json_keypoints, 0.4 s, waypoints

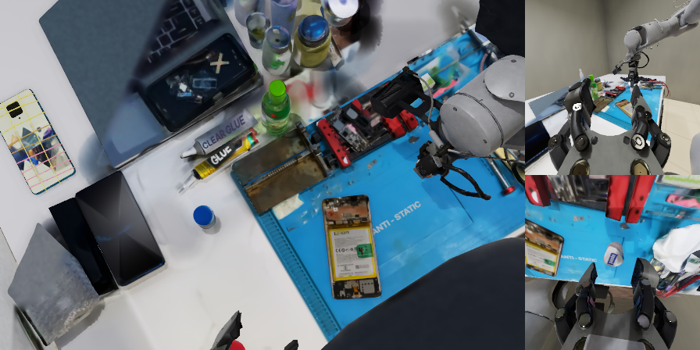R 284 -292 61, 0 0 -100, 19 -98 0, 63. L 190 56 172, 51 -77 39, -81 -58 -7, 65. Camera 214 47 953, 19 -11 -98, -49 -87 0
{"right": {"points": [283.7, -291.8, 181.2, 276.3, -251.0, 61.3, 292.3, -332.3, 61.2]}, "left": {"points": [128.4, 148.1, 125.5, 155.0, 31.6, 169.2, 224.1, 80.5, 175.0]}}

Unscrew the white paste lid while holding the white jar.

{"right": {"points": [283.4, -291.4, 165.2, 275.3, -251.2, 45.2, 291.2, -331.7, 45.2]}, "left": {"points": [128.5, 148.1, 125.3, 155.3, 31.8, 169.1, 223.9, 80.3, 175.0]}}
